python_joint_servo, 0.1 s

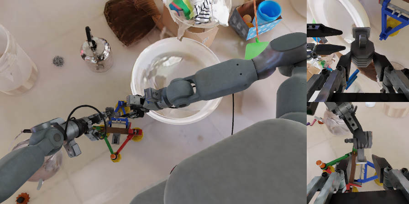R joints 2 47 -75 110 62 -15 6, 395 82 300, 29 73 -63, 93 -36 1, 39. L joints -33 -28 110 -103 61 -13 -13, 418 129 294, 24 -70 -67, 29 71 -64, 36. Camera 110 68 1198, 28 -14 -95, -44 -90 0
right.servo_j([0.036, 0.812, -1.309, 1.913, 1.077, -0.268, 0.099])
right.gripper.move(0.039)
left.servo_j([-0.567, -0.488, 1.913, -1.803, 1.061, -0.219, -0.227])
left.gripper.move(0.036)

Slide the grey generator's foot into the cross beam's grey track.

right.servo_j([0.045, 0.776, -1.311, 1.945, 1.075, -0.271, 0.093])
right.gripper.move(0.060)
left.gripper.move(0.000)
